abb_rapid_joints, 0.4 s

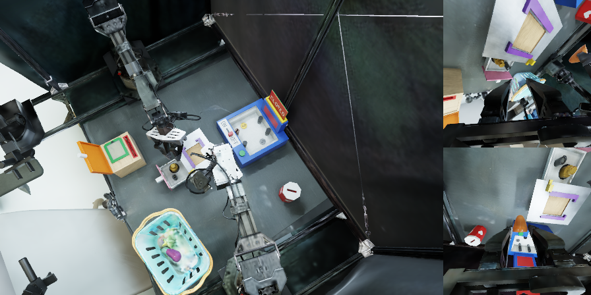R joints -14 5 5 1 79 -117, 96 -97 183, 0 1 -100, -23 97 1, 33. L joints -2 -3 30 -3 26 -126, -33 31 153, -5 -59 -80, 59 -67 46, 32. Camera -33 -301 1193, 15 26 -95, 86 -50 0
T_ROB_R: MoveAbsJ [-14.5,4.9,5.3,0.7,78.6,-116.8], vmax, fine, tool0;
T_ROB_R: g_MoveTo 33.2;
T_ROB_L: MoveAbsJ [-2.3,-3.4,30.2,-2.6,25.6,-126.2], vmax, fine, tool0;
T_ROB_L: g_MoveTo 32.4;

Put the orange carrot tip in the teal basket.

T_ROB_R: MoveAbsJ [-7.3,-1.6,12.0,0.3,79.0,-110.1], vmax, fine, tool0;
T_ROB_R: g_MoveTo 26.2;
T_ROB_L: MoveAbsJ [-3.1,3.1,20.7,-4.5,36.4,-129.6], vmax, fine, tool0;
T_ROB_L: g_MoveTo 33.3;
